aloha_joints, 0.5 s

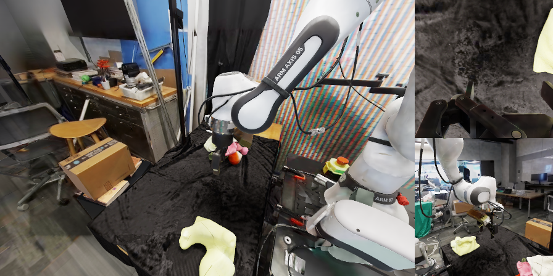R joints -8 8 23 -142 6 151 -1, 452 143 181, -3 11 -99, -20 97 11, 88. Camera 283 538 616, 41 -71 -57, -86 -51 2
[-0.143, 0.146, 0.410, -2.485, 0.098, 2.630, -0.024, 1.00]

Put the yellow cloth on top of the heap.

[-0.020, 0.116, 0.443, -2.527, 0.000, 2.658, 0.306, 1.00]
